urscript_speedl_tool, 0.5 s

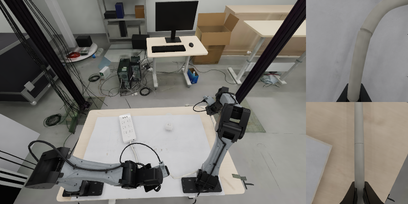R 394 752 546, -8 96 26, 91 -4 41, 8. L 3 740 139, 43 88 21, 36 5 -93, 8. Camera 803, -1 75 66, 100 1 0

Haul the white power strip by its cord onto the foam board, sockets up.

speedl(in_tool([0.000, 0.000, -0.002, 0.00, 0.00, 0.00]), a=5) # right
rq_move(255) # right
speedl(in_tool([0.001, -0.001, -0.001, 0.00, 0.00, -0.01]), a=5) # left
rq_move(255) # left
